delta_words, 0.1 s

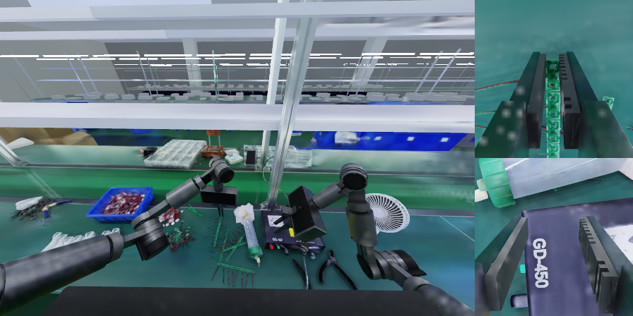R 154 502 292, -48 87 11, 17 -3 99, 28. L -81 595 413, 0 100 1, 99 0 -11, 8. Base. Camera 638, 0 54 84, 100 0 0

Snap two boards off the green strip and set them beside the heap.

R right 0 tipaway 0 open 1 L left 17 down 6 near 6 cw 3 close 8 B500500500
